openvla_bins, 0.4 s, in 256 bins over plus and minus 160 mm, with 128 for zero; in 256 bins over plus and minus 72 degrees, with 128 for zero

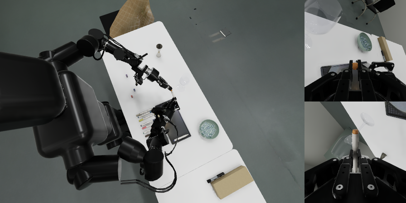R 142 -14 901, 43 -70 56, -77 4 64, 11. L 109 -84 870, 78 53 34, 6 48 -88, 12. Camera 1012, 0 -27 -96

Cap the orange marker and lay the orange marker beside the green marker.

128 128 128 128 128 128 11 134 139 134 128 128 128 0
